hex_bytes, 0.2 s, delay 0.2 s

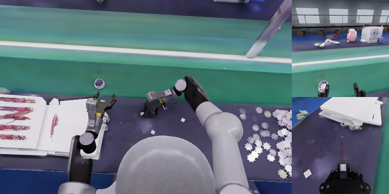R 3 1139 394, -76 57 -32, -39 0 92, 17. L -181 1009 433, 18 25 95, 98 -1 -18, 69. Camera 1173, 1 92 39, 100 -1 0

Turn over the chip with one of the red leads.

8427FA80280C7C161FD76800800800800800800000
